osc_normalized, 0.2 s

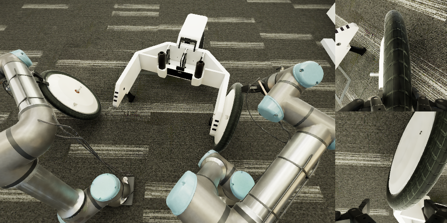R 377 -365 431, 46 3 -89, -3 100 2, 88. L 495 696 325, 25 -44 -86, -43 75 -51, 46. Camera -104 37 1076, 50 -1 -86, -1 -100 1

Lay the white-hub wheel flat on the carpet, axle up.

[0.000, 0.000, 0.000, 0.000, 0.000, 0.000, -1.00, -0.029, 0.047, -0.033, -0.033, -0.020, 0.000, 0.87]
